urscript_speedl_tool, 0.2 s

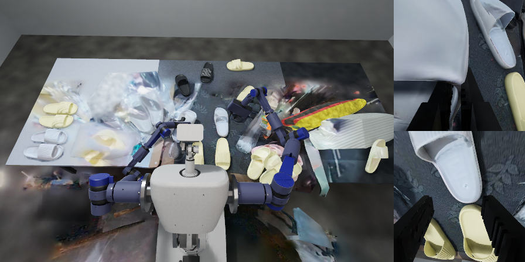R 271 1237 790, -31 95 0, 89 29 -35, 36. L -49 1295 754, 64 65 41, 77 -53 -35, 6. Camera 1412, 1 88 48, 100 -1 0

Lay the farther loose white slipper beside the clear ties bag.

speedl(in_tool([0.000, 0.000, 0.000, 0.00, 0.00, 0.00]), a=5) # right
rq_move(143) # right
speedl(in_tool([0.103, 0.116, 0.197, 0.35, 0.39, -0.45]), a=5) # left
rq_move(255) # left
